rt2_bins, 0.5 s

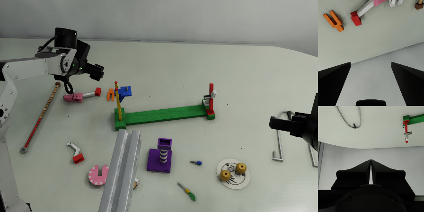R 259 -325 267, 81 -12 -58, 14 99 -1, 0. L 544 267 145, 75 -1 -66, 22 95 23, 76. Camera -122 -37 708, 66 5 -75, 8 -100 0

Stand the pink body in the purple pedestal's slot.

0 128 128 128 128 128 128 255 115 160 92 115 163 154 14
